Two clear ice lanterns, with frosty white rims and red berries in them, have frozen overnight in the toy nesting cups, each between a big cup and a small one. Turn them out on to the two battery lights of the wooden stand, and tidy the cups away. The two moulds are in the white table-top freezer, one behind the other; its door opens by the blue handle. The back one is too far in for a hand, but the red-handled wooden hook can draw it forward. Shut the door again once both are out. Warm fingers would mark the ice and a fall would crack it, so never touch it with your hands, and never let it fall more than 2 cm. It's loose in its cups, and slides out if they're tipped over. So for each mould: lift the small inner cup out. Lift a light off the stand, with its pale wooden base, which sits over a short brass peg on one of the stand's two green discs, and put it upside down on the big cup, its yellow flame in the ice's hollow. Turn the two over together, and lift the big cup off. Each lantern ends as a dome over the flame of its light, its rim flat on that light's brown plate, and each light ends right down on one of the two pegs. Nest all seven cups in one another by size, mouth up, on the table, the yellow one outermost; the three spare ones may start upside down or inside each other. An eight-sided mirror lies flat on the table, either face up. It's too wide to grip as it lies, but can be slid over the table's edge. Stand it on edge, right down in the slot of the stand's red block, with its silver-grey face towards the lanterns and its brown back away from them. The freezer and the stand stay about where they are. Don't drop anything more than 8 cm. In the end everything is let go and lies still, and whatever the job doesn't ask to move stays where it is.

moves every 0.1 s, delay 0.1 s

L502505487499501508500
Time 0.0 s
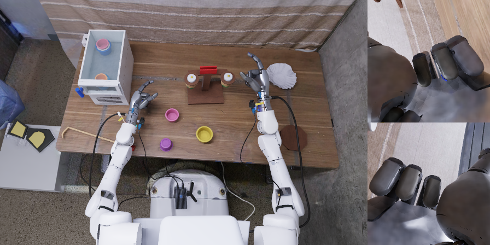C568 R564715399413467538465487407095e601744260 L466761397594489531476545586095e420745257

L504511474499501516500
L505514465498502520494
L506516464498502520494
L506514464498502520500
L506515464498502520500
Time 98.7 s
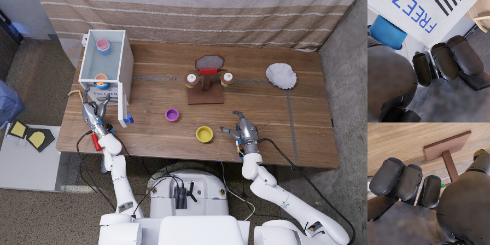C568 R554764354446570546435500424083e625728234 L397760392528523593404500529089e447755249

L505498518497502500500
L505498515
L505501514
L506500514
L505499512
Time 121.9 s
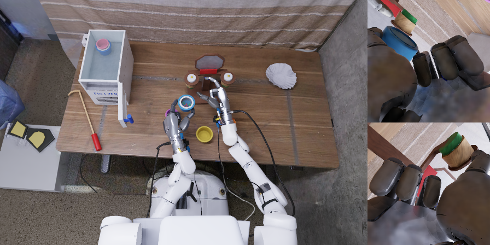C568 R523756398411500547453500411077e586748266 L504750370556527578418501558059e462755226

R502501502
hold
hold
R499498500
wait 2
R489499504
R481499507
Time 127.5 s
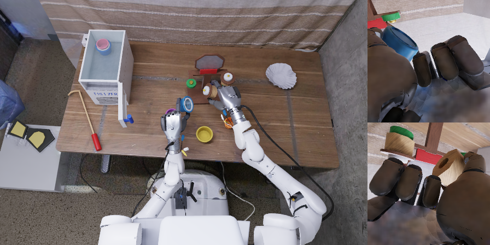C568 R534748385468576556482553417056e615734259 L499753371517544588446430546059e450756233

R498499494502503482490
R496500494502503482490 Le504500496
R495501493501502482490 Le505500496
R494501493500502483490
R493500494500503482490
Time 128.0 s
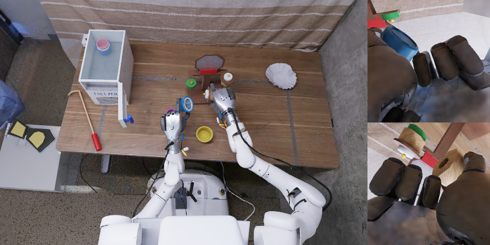C568 R536749382499581559496559419056e614733265 L499753371517544588446429545059e451756233

R492500494500503482490e485506513
R490501493499502482490e484507513
R492502493499503482490
R491500493499503482490
R490501492498502482490
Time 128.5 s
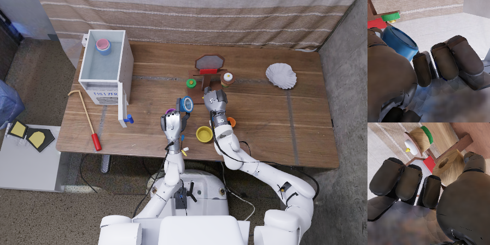C568 R534750379530577556509556418056e607735271 L499753371517544588446430546059e451756232

R489500492499502483490
R489498493500502485490
R490499493499501488490
R491499494499501489490
R492497495500501489490e481510501
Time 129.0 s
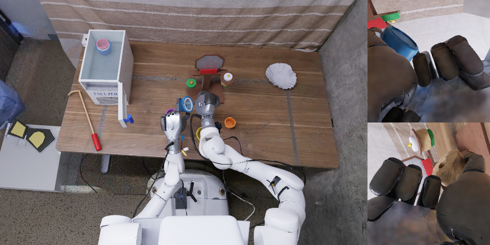C568 R530750374553567552520550416056e598737277 L499753371517544588446430546059e451756232

R491498495500501490490e479512497
R495500496499502492490
R498500499499501495490
R498498501e496503499
R498497501e497503498
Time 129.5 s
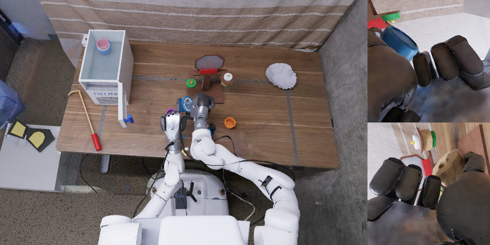C568 R529750373560562550524546415056e593740277 L499753371517544588446430546059e451756232

R498497501
R499497501
R499497501
R499498501
R499498501
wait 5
R492491496
R485482492
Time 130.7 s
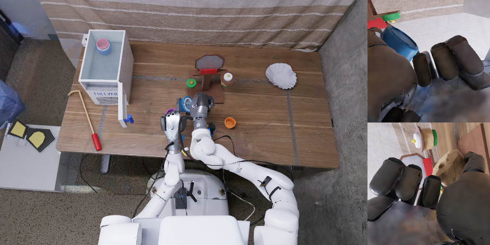C568 R527748372561562550523546414056e588742276 L499753371517544588446430546059e451756232

R479477490500499501490e476511496
R479478489e466520484
R482484490499499502490
R484488491
R487497495e472513483
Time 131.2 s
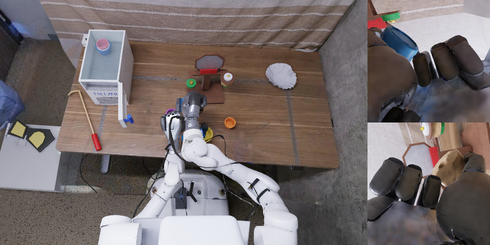C568 R517737369559562552525548416056e577746274 L499753371517544588446430546059e451756232

R489506497e476512481
R497511499
R500507499
R498505500
R494507500
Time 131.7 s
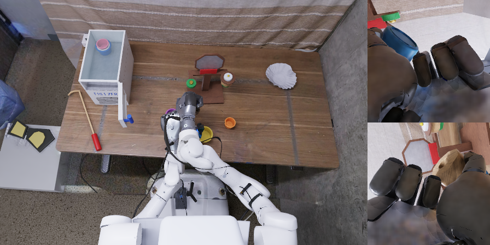C568 R515739369559562551524547415056e570750269 L499753371517544588446430546059e451756232

R492509499e483507485
R491510498e479509480
R497512498498499504490 L500499500500500504490
R503510499499499508490 L500499500501499508490
R505509499501498513490e503510471 L501496499502498513490
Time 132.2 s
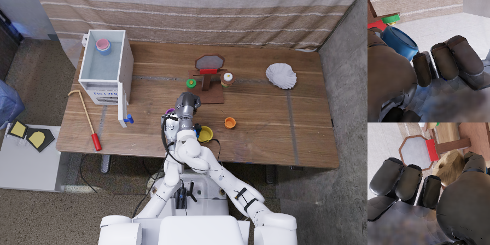C568 R512741369553566553522550416056e567753261 L498753371512545588451425545059e450756233

R507510498501497516490e505512465 L502495500502497516490
R509513497500497518490 L503495499502497517490
R509512498500497518490 L504494499503498517490
R508512498500497517490 L505494499503498517490
R507511499500497517490 L505493499502497517490
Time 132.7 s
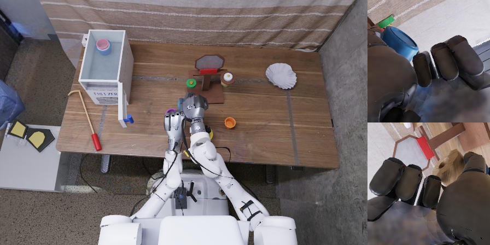C568 R515744370527577558510558419056e572756249 L498752371492543590474412539059e447756235

R507511499500496517490 L506493499501497517490
R506511498500496517490 L507493498501497517490
R506510498500496517490 L507492498501497517490
R505510498499496517490 L508492498501498517490
R505510499499496517490 L508491498501498517490
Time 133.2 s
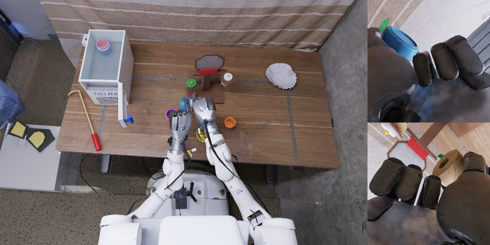C568 R518747370500580560499560420056e578757240 L499750371474537589497407538059e445756237

R504510499499496516490 L509492498500498517490
R504510499499496516490 L510492498500498517490
R503509499498496516490 L510491498500498517490
R502509499498496517490 L510491498499498517490
R500507498498496517490 L510491498499497517490
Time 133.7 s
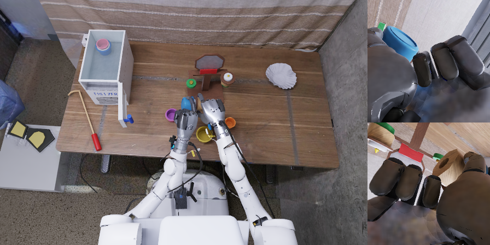C568 R520750371472576559485557419056e581756234 L501746370458527587523411539059e443756238

R500507498498496516490 L510491498499498517490
R499506498498495516490 L510492498498498517490
R497506498498495517490 L510491498498498517490
R497505498498496517490 L510491498498498517490
R496504497497496517490 L511491498497498517490
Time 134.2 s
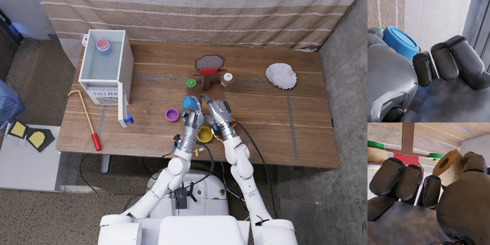C568 R521752371446565554474548416056e582756231 L504743370446514583547423543059e440755240

R496503497497496517490 L511491498497498517490e486496519
R495502497497496517490 L511491498497499517490e483495525
R495501498497496518490 L512490499498500518490
R495500498498497518490 L512491499497500518490
R494500498498497518490 L512492499497499518490e491492531
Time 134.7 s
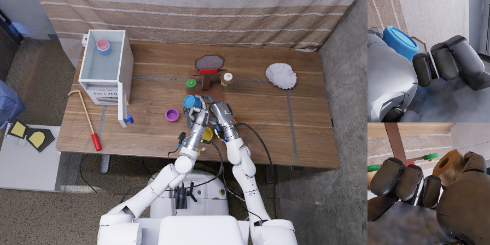C568 R520754371426547548465534413056e580756231 L507739370440500580566444550059e436753249

R494498498498497514490 L510492499497499514490e488490534
R495497498498498511490 L510492500498501512490
R495496498499498511490 L508490500499501511490
R495498498498498512490e499500503 L507491499498500511490
R497501499497499512490 L505487500498499511490e495488531
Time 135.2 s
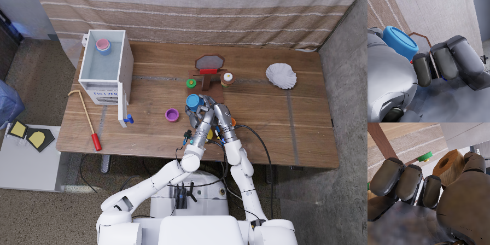C568 R519753370415528544461521410056e576757232 L510737369440490579576465554059e435750261

R496501499498499512490 L504484500498500511490e495486535
R496501500498499512490 L504479501500501513490
R496502500497499512490 L504479501499500512490
R495502499498499510490 L505480501498500510490
R496502499499499508490 L504480501499500507490e508492520
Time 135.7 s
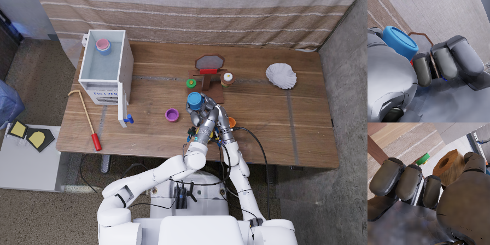C568 R518754370411514542459511410056e574757233 L512730369442481580582482555059e436746271

R496501499499499507490 L502482501500500505490e506492517
R496500499499500504490 L502487501501500503490
R496500498 L502491500500500502490
R497500498500499502490 L501492500
R497501498500499503490 L501490500500500501490
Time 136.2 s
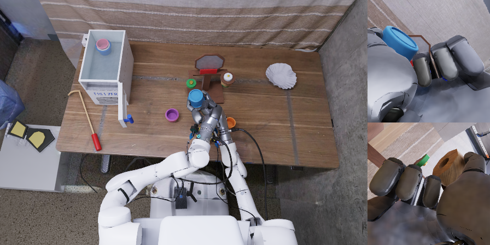C568 R517755370410509542458507409056e573757233 L512725369443479580582488555059e439744276

R497501498499499503490 L500489500500500502490
R497500499 L501490500
R497499499 L501493500
R497499499 L500496500
R497498499
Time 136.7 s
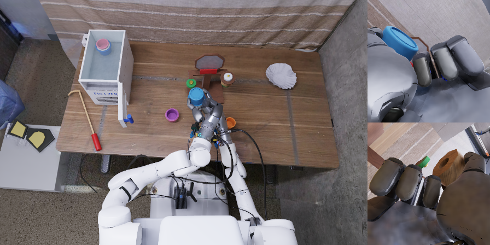C568 R517756370409508542459505409056e572757233 L513722370444478580583489555059e441744278

R497498499
R498498499
hold
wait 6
R503498515500501501490 L488496496501500497490
R506497529 L475491491501500494490
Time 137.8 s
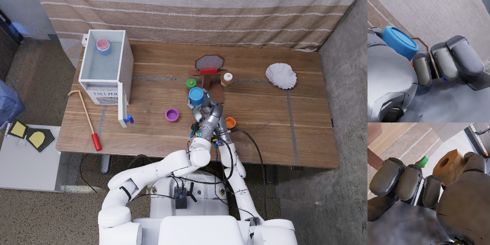C568 R517755373409506542459504409056e572757237 L510720369443478579582486555059e438744276

R506497528 L476492491501500495490
R505495529500501501490 L489499495502501491490
R505493533499501502490 L499506497502502485490
R504492528 L500509497501502488490
R500488526499502502490 L500511498501502488490e488502486
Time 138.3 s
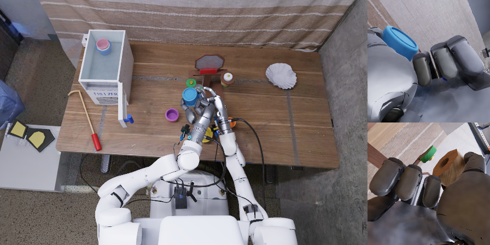C568 R519752386410504542458504409056e570756248 L506719366442486580580471553059e431745270

R495485528499503503490 L500511499502502486490
R495485522499502502490 L500511499501501489490
R491493524499501502490 L501512498500501489490
R489500530499502502490 L502510498501502486490
R489500526 L500510499501502488490
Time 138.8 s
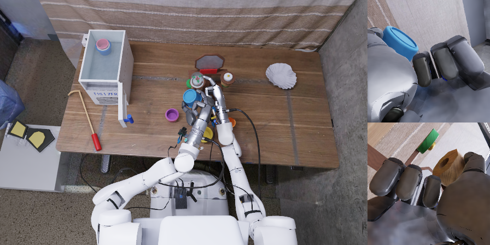C568 R515747400411500546454500411056e566753259 L506721366442498582571449549059e427747262

R486503518 L499512499501501487490
R482508515 L500511498502502483490
R486507509 L501513497502502481490
R494503503 L501514498502502481490
L501514498502502481490
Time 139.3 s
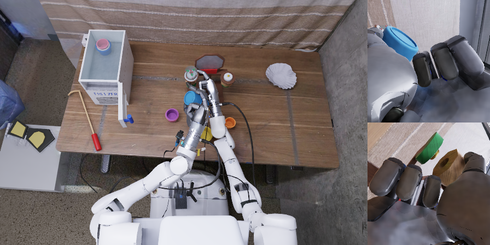C568 R510748404411500546454500411056e563750266 L506724365446510584555429544059e427750254

L501514498502502481490
L502514498501502481490
L502514497500503481490
L502513497500504481490e508504491
L502512497500504481490
